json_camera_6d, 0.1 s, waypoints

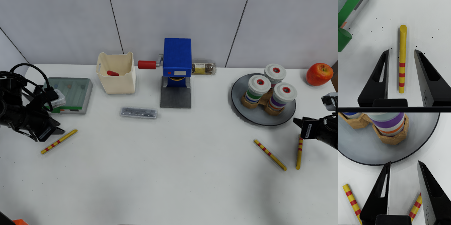R 400 22 651, -17 -30 94, 99 -4 17, 32. L -339 47 661, 26 27 93, 67 64 -38, 31. Camera 656, 0 -50 -86
{"right": {"position": [0.400, 0.022, 0.651], "rotation": [0.016, -0.953, -0.301, 0.985, -0.036, 0.167], "gripper": 0.032}, "left": {"position": [-0.339, 0.047, 0.661], "rotation": [0.699, -0.715, 0.011, 0.666, 0.645, -0.375], "gripper": 0.031}}

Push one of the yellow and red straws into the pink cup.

{"right": {"position": [0.403, 0.026, 0.645], "rotation": [0.062, -0.985, -0.159, 0.990, 0.040, 0.138], "gripper": 0.032}, "left": {"position": [-0.338, 0.047, 0.661], "rotation": [0.700, -0.714, 0.011, 0.664, 0.645, -0.377], "gripper": 0.032}}
